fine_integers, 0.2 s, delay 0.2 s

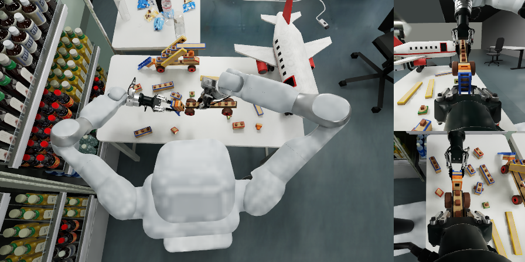R 451 -51 200, 10 43 -89, 98 -20 2, 31. L 474 63 143, -19 -95 -24, -98 20 -2, 31. Camera -27 -25 1216, 32 -1 -95, -6 -100 -1
45105,-5059,19982,-21724,-17901,-5300,3127,47419,6277,14255,12040,-15020,9659,3119

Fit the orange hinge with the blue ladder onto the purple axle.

45090,-5035,19997,-21714,-17898,-5299,0,47512,5781,14590,11885,-14881,9790,0
